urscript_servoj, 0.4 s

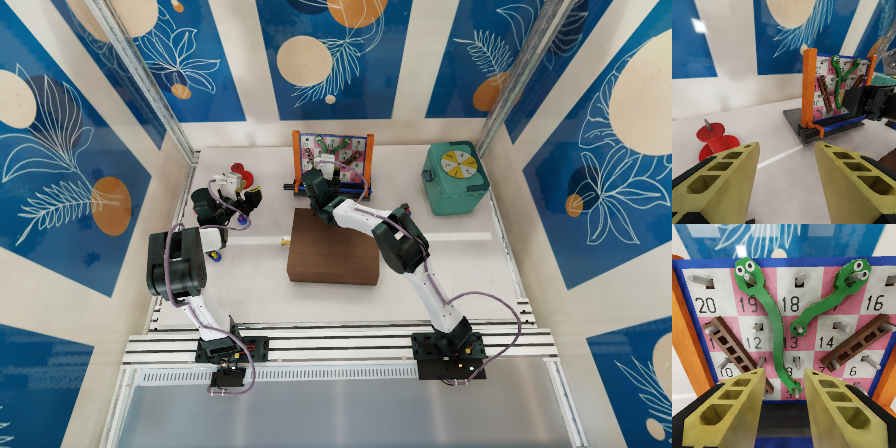R joints 43 139 105 14 47 17, 548 31 138, 96 -11 -25, -12 -99 -1, 36. L joints 10 103 44 46 39 2, 467 272 155, 85 -50 -19, -48 -87 12, 53. Camera -146 7 973, 50 0 -87, -2 -100 -1
servoj([0.7494, 2.4319, 1.8252, 0.2383, 0.8151, 0.2954]) # right
rq_move(157) # right
servoj([0.1677, 1.8052, 0.7678, 0.8060, 0.6836, 0.0376]) # left
rq_move(108) # left

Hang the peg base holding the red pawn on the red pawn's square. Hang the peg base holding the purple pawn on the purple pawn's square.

servoj([0.7171, 2.1070, 1.5324, 0.3504, 0.6811, 0.2502]) # right
rq_move(131) # right
servoj([0.2335, 1.7748, 0.6201, 0.8467, 0.5722, 0.1646]) # left
rq_move(105) # left
